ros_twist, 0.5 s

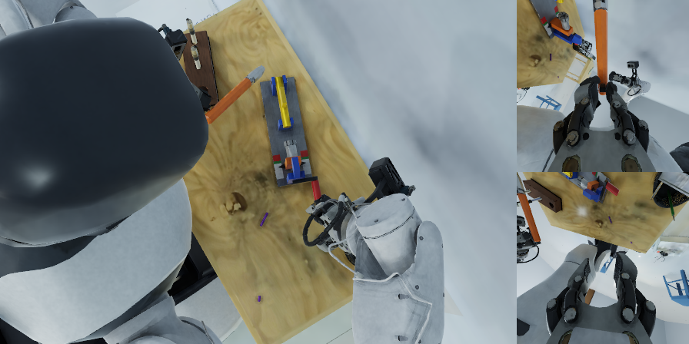R 289 -170 291, -18 33 -93, 8 -93 -35, 44. L 225 117 239, 57 -79 -23, 48 9 87, 10. Camera 155 -197 1359, 8 14 -99, 86 -51 0

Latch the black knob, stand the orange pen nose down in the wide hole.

right_twist: {linear: {x: 0.000, y: 0.001, z: 0.000}, angular: {x: 0.00, y: 0.00, z: 0.00}}
right_gripper: {position: 0.044}
left_twist: {linear: {x: 0.004, y: 0.127, z: 0.018}, angular: {x: -0.74, y: 1.22, z: 0.50}}
left_gripper: {position: 0.000}
